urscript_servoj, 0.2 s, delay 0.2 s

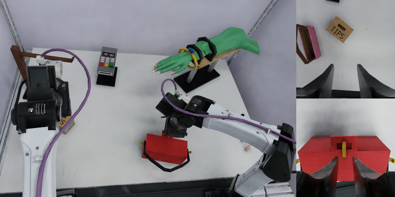R joints 50 98 82 -64 22 62, 238 -68 122, 40 -10 -91, -23 -97 1, 25. L joints 6 62 73 -55 3 0, 271 332 253, 70 5 -71, 8 -100 1, 40. Camera -118 200 859, 56 -21 -80, -11 -98 18
servoj([0.8769, 1.7036, 1.4235, -1.1220, 0.3786, 1.0831]) # right
rq_move(183) # right
servoj([0.1096, 1.0886, 1.2667, -0.9650, 0.0455, -0.0042]) # left
rq_move(139) # left

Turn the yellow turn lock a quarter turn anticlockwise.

servoj([0.8628, 1.7133, 1.3933, -1.0632, 0.3776, 1.0434]) # right
rq_move(182) # right
rq_move(138) # left
